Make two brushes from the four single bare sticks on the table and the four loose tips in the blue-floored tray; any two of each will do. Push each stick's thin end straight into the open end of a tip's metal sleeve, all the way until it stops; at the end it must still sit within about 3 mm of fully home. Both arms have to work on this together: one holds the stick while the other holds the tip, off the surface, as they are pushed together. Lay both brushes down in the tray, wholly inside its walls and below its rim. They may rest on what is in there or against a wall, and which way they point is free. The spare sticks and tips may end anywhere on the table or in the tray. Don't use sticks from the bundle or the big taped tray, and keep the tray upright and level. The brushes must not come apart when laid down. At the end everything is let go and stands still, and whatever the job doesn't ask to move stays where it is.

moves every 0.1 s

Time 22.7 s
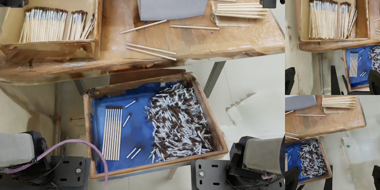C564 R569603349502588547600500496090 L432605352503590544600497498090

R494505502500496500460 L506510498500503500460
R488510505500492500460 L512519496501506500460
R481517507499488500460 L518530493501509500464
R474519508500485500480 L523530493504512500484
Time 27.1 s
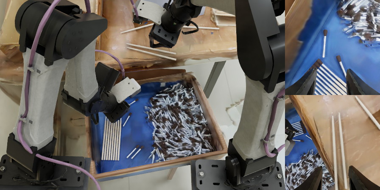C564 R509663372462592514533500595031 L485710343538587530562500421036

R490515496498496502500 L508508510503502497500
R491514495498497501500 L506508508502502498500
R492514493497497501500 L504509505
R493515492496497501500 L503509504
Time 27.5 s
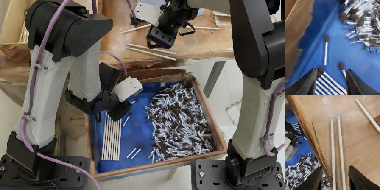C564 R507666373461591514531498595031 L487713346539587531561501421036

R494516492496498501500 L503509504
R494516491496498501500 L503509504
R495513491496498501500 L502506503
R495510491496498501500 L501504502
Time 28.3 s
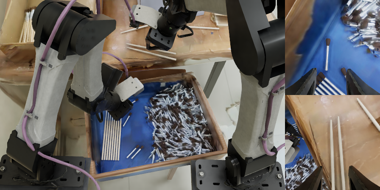C564 R506668373461591515531498595031 L488715347540586531561501421036

R496508489495498500500
R497508490495498500500
R497508490495498501500
R497508490495499501500
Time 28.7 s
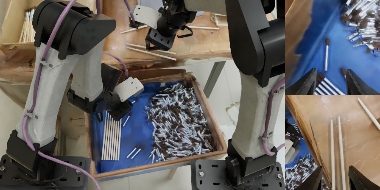C564 R506668373461591515531498595031 L488715347540586531560501420036

R497507490495499500500
R497507490495499500500
R497507490495498500500
R497508490495498500500
R497508490495498500500
R497507490495499500500
R497507490495499501500
R497507490496499501500
R497507490496498500500
R497507490496498500500
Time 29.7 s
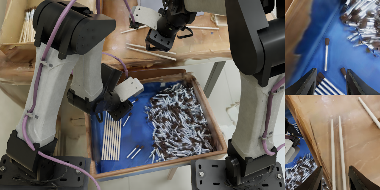C564 R506669373461591515531498595031 L488715347541586531560500420036

R497506491496498500500
R497506491495499501500
R497506491496499501500
R497506491496499501500
R497506491496498500500
R497506490495498500500
R497506490495498500500
R497506490495499500500
R497506490495499500500
R497506490495499500500
R497506490495498500500
R497506490495498500500
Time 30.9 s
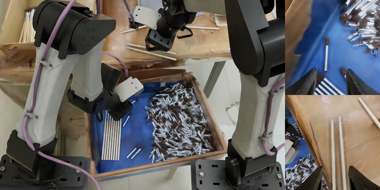C564 R506669373461591515530498595031 L488715347541586531560500420036

R498505491496499500500
R498504492496499501500
R498504492496499501500
R498504492496499501500
R498504493496499501500
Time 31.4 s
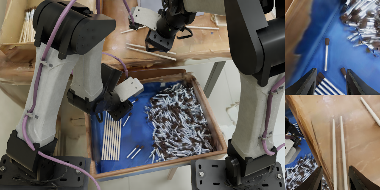C564 R506669373461591514530498595031 L488715347541586531560500420036

R498504493496499500500
R499504493497499500500
R499503494
R499503495
R499503494
R499503494
R499503494497499500500
R499503494497499500500
R499503494497499500500
R499503494
R499503495
R499503495
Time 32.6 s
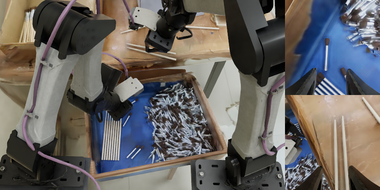C564 R506669372460591513530499595031 L488715347541586531560500420036

R499503496
R499503496
R499503496
R499502496
R499502496
R499502496
R499502497
R498504497499499500489 L502503502500501500486
R496505498499499501489 L504505505501501500486
R496506498500499501494 L505507508501502500492
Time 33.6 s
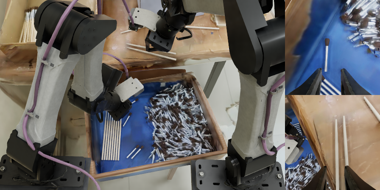C564 R505670372460591512530500595021 L488716348540586531560500420023

R496507498 L506507509502503500500
R495508499 L506507509502503500500
R495508500501500501500 L506508507502503500500
R495508500 L506508507502503500500
